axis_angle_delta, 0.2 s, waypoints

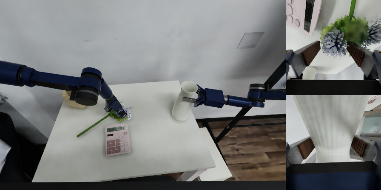R 494 -208 192, 23 97 1, -97 23 -1, 69. L 457 113 94, 27 -14 -95, 79 60 14, 63. Base. Camera 23 -1 678, 69 -1 -73, -1 -100 0

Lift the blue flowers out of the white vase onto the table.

right position: 0.0 -0.1 -0.2; rotation: -0.69 0.56 -0.46 0.4; gripper: 5.8
left gripper: 6.6
base: 0.0 0.0 0.0
